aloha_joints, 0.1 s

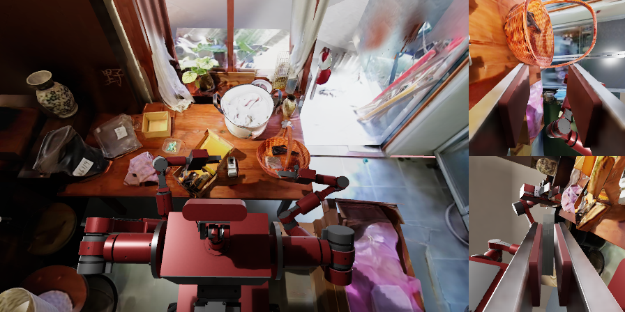R joints 126 -100 -30 -90 63 140 -2, 397 -274 249, 15 99 -3, 27 -7 -96, 8. L joints -103 -120 99 -117 -37 96 -31, 480 35 231, 24 -92 -30, -7 -32 94, 28. Camera -160 -45 1350, 51 0 -86, 1 -100 1
[-1.794, -2.093, 1.729, -2.034, -0.647, 1.679, -0.549, 0.30, 2.200, -1.742, -0.520, -1.569, 1.108, 2.450, -0.043, 0.09]

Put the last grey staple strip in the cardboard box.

[-1.740, -2.140, 1.703, -2.039, -0.670, 1.604, -0.529, 0.31, 2.151, -1.879, -0.559, -1.687, 1.075, 2.327, 0.083, 0.00]
